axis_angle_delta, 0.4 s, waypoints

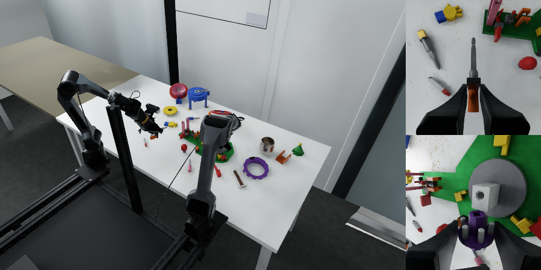R 378 -87 75, 6 50 -86, -4 -86 -51, 48. L 244 165 113, 45 0 -89, 6 -100 3, 17. Camera -458 -636 948, 63 45 -63, 59 -81 1

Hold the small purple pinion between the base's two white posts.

right position: -0.1 0.1 -0.4; rotation: 0.73 0.68 0.00 1.0; gripper: 3.6
left position: 0.0 0.0 0.0; gripper: 0.2
